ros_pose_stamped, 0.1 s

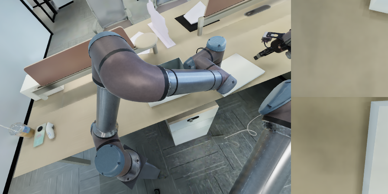R 909 -132 298, 14 47 -87, -81 56 18, 0. L 635 61 285, 5 -4 -100, 56 83 0, 87. Camera 88 -1 1012, 35 45 -82, 49 -84 -25
right_pose: {position: {x: 0.9091, y: -0.1317, z: 0.2982}, orientation: {x: -0.431, y: 0.866, z: 0.187, w: 0.171}}
right_gripper: {position: 0.0000}
left_pose: {position: {x: 0.6352, y: 0.0614, z: 0.2853}, orientation: {x: 0.294, y: 0.955, z: -0.009, w: 0.029}}
left_gripper: {position: 0.0875}

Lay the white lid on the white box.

right_pose: {position: {x: 0.9088, y: -0.1263, z: 0.2761}, orientation: {x: -0.432, y: 0.865, z: 0.187, w: 0.172}}
left_pose: {position: {x: 0.6349, y: 0.0628, z: 0.2624}, orientation: {x: 0.295, y: 0.955, z: -0.009, w: 0.028}}
